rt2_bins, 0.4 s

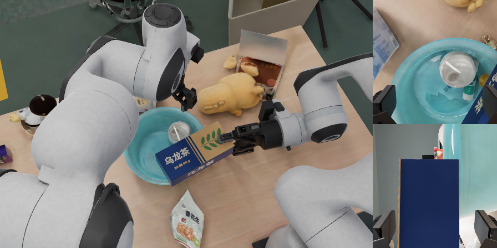R 308 -171 104, 13 99 0, -2 0 -100, 73. L 432 -79 201, -1 -1 -100, -81 -59 1, 80. Camera -88 71 1219, 39 -15 -91, -35 -94 0

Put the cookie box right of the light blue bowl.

0 128 128 128 128 129 128 37 115 124 122 130 130 116 15
